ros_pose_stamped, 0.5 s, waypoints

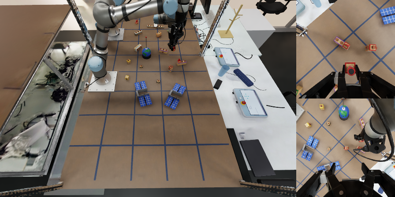R 652 -239 397, 0 0 -100, 72 69 0, 78. L 677 -105 159, 18 -15 -97, -67 -75 -1, 31. Camera 434 -1131 991, -1 49 -87, 100 -1 -1
right_pose: {position: {x: 0.6523, y: -0.2388, z: 0.3972}, orientation: {x: 0.394, y: 0.919, z: 0.000, w: 0.001}}
right_gripper: {position: 0.0777}
left_pose: {position: {x: 0.6768, y: -0.1050, z: 0.1595}, orientation: {x: 0.928, y: -0.354, z: 0.112, w: 0.040}}
left_gripper: {position: 0.0310}

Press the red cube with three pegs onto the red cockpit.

right_pose: {position: {x: 0.6523, y: -0.2387, z: 0.3970}, orientation: {x: 0.394, y: 0.919, z: 0.000, w: 0.000}}
left_pose: {position: {x: 0.6416, y: -0.2227, z: 0.1142}, orientation: {x: 0.913, y: -0.391, z: 0.110, w: 0.045}}
left_gripper: {position: 0.0000}
